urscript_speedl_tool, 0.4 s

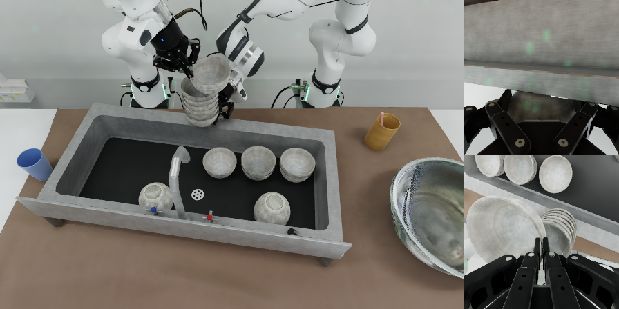R -107 510 633, 32 94 14, -93 34 -14, 6. L -90 759 697, -47 10 -88, 88 1 -47, 86. Camera 895, 1 81 58, 100 -2 0

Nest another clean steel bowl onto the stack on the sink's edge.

speedl(in_tool([-0.058, 0.026, 0.016, 0.00, 0.00, 0.00]), a=5) # right
rq_move(255) # right
speedl(in_tool([0.000, 0.000, 0.000, 0.00, 0.00, 0.00]), a=5) # left
rq_move(17) # left
